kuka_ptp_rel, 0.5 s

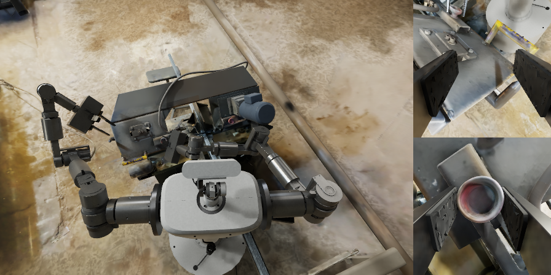R joints 165 -111 -165 -77 30 71 14, 448 237 707, 58 56 -59, 81 -32 49, 37. L joints -139 -54 95 -86 -92 129 76, 448 491 857, -19 -62 -76, -91 40 -10, 51. Camera -172 23 1875, 48 -2 -88, -4 -100 0

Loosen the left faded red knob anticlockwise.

R: PTP_REL {A1 0.35, A2 0.03, A3 0.07, A4 0.11, A5 0.18, A6 0.01, A7 -56.21}
R: GRIP(20.3)
L: PTP_REL {A1 28.29, A2 3.09, A3 -32.48, A4 11.07, A5 -11.00, A6 -2.96, A7 32.35}
L: GRIP(50.3)
